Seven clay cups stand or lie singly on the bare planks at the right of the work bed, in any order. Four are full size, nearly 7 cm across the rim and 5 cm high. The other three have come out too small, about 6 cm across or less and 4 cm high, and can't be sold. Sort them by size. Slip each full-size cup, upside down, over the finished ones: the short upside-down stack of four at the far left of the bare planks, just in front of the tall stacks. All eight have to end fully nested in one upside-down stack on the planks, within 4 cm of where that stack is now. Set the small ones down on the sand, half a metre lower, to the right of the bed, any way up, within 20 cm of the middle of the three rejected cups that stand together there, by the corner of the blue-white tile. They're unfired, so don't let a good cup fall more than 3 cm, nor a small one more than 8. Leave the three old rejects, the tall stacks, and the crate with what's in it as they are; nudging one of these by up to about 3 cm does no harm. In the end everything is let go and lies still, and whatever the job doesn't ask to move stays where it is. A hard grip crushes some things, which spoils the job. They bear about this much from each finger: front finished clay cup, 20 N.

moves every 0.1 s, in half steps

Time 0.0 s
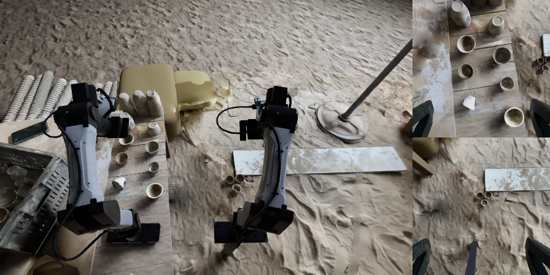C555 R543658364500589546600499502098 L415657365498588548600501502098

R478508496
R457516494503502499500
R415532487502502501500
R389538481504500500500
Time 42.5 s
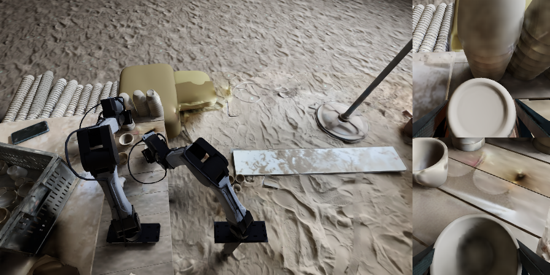C555 R432728392452563562579500561067 L393713432490566574599499514063

R503502499498500499495
R503502499498500499508
hold
hold
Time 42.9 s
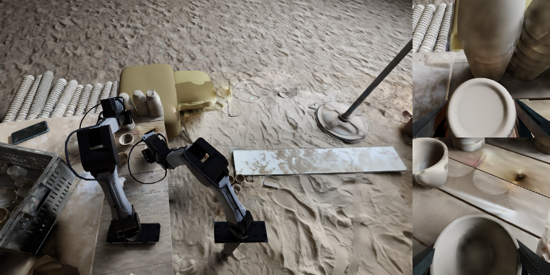C555 R432728392452562562579500561067 L393713431490566574599499514063

hold
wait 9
R501484496 L500500500500500500525
R503468493496500499500 L500500500500500500525
R503426499493504512500 L500488478498498499515
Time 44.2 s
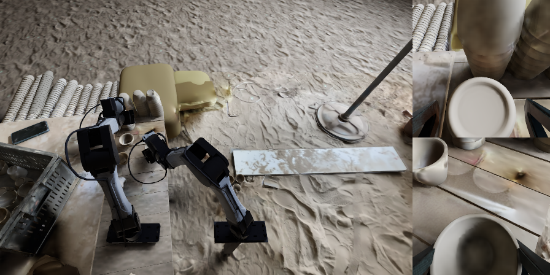C555 R433728391453564560579500562067 L393714431490567574599499514087

R499384508494508528500 L501476460495496496500
R495356519496514554500 L512450430489492485500
R487334529500518577500 L522420414487488473500
R487342527502520589500 L530414415479478455500
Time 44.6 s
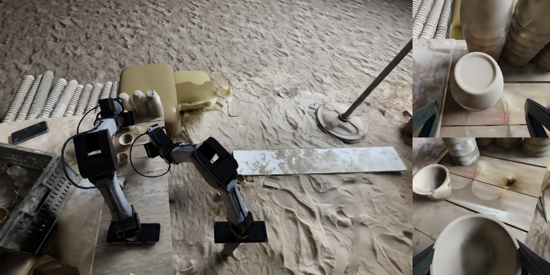C555 R436717392446561559581518555067 L396707422492570570598494518087

R488356525501520592500 L540428417470472439500
R489360524500518594500 L547452428461470427500
R490352526503518598500 L552460432457468423500
R495338530505520598500 L556458432457468421510
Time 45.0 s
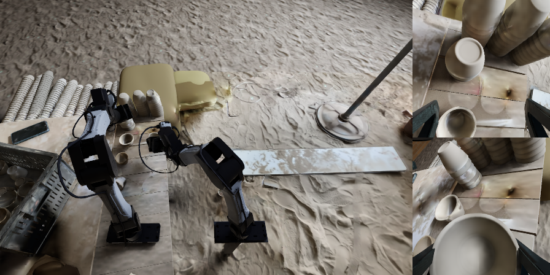C555 R438710394436546562576550542067 L401696414505579561589470533089

R499330530506520601500 L560456433457468421510
R504328529508520602500 L563462432455468421506
R509330527509520600500 L566466435454468418500
R514338525510520596500 L566470440452468417500
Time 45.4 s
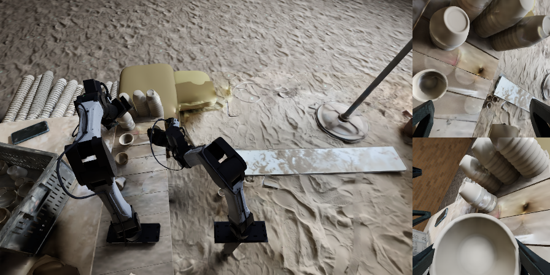C555 R439699397431524568556577530067 L408686408524582551569448551097

R517346522510520592500 L567472442451468417500
R520364521510518581500 L566470444451470417500
R524384520509516572500 L568464445452470417500
R521410517511514556500 L567460449454470418500
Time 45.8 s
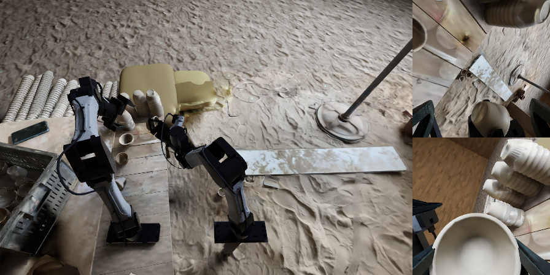C555 R441688400432504573532591525067 L416680402546579542541440569097

R515434510510510542500 L567458453454468418500
R509448505510508530500 L569458460457470421500
R507454503510506523500 L570460467458472424500
R507452503512506520500 L566466472464478433500
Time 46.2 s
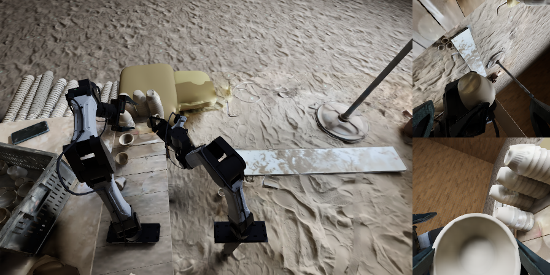C555 R442686401433499574524594523067 L425675397564567537511444582097

R506454502513506516500 L562470472469482441500
R506456502513506516500 L546474475476486457500
R506460500512506513500 L535472477482488468500
R503468499511504511500 L525470486492494477500
